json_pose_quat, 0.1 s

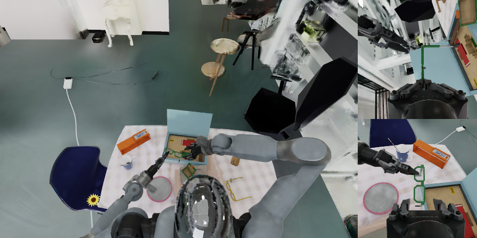R 428 30 272, 26 58 -77, 95 -28 11, 53. L 443 123 246, 81 -58 -2, 13 21 -97, 4. Camera -114 61 1258, 63 0 -78, 2 -100 1
{"right": {"position": [0.428, 0.030, 0.272], "rotation": [0.159, -0.741, -0.580, -0.298], "gripper": 0.053}, "left": {"position": [0.443, 0.123, 0.246], "rotation": [0.397, -0.245, 0.670, -0.577], "gripper": 0.004}}

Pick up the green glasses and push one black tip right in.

{"right": {"gripper": 0.052}, "left": {"position": [0.448, 0.116, 0.249], "rotation": [0.408, -0.237, 0.660, -0.585], "gripper": 0.000}}
